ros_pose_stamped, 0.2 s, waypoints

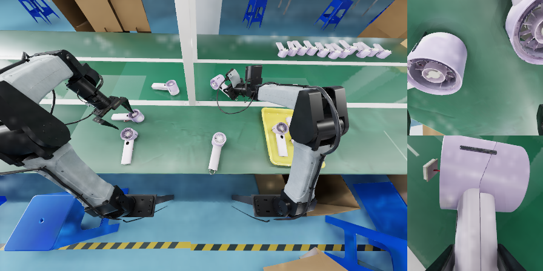R 592 -130 75, 66 50 -56, 69 -70 19, 30. L 352 377 105, -13 -29 -95, 90 -43 1, 97. Camera 52 12 550, 44 -1 -90, 0 -100 2
right_pose: {position: {x: 0.5916, y: -0.1299, z: 0.0749}, orientation: {x: -0.798, y: -0.376, z: -0.461, w: 0.096}}
right_gripper: {position: 0.0299}
left_pose: {position: {x: 0.3524, y: 0.3774, z: 0.1051}, orientation: {x: 0.835, y: 0.526, z: -0.134, w: 0.089}}
left_gripper: {position: 0.0971}

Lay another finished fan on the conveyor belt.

right_pose: {position: {x: 0.6292, y: -0.1218, z: 0.0698}, orientation: {x: -0.806, y: -0.369, z: -0.455, w: 0.088}}
right_gripper: {position: 0.0000}
left_pose: {position: {x: 0.3518, y: 0.3778, z: 0.1055}, orientation: {x: 0.836, y: 0.525, z: -0.132, w: 0.091}}
left_gripper: {position: 0.0981}
